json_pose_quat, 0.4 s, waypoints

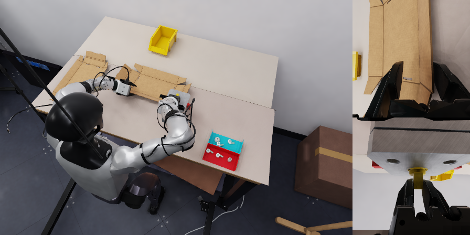R 374 -145 144, 79 6 -61, -8 100 0, 12. L 410 106 29, 51 -56 -66, -79 0 -61, 41. Camera -145 -360 937, 46 19 -86, 38 -92 0
{"right": {"position": [0.374, -0.145, 0.144], "rotation": [0.443, -0.034, 0.896, 0.017], "gripper": 0.012}, "left": {"position": [0.410, 0.106, 0.029], "rotation": [0.024, -0.573, 0.708, -0.412], "gripper": 0.041}}

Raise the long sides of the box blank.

{"right": {"gripper": 0.000}, "left": {"position": [0.405, 0.107, 0.029], "rotation": [0.025, -0.572, 0.704, -0.421], "gripper": 0.011}}
